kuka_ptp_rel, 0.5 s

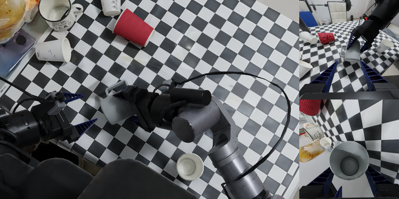R joints -47 -21 52 -93 -70 60 -15, 263 155 84, -9 69 -72, -35 -70 -63, 80. L joints 63 65 -2 -144 71 -3 124, 202 224 146, 73 -45 -51, -48 -87 10, 76. Camera 151 0 1094, 16 10 -98, 51 -86 0

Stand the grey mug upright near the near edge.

R: PTP_REL {A1 0.10, A2 0.11, A3 -0.02, A4 0.31, A5 -0.10, A6 -0.18, A7 0.25}
R: GRIP(73.9)
L: GRIP(74.8)
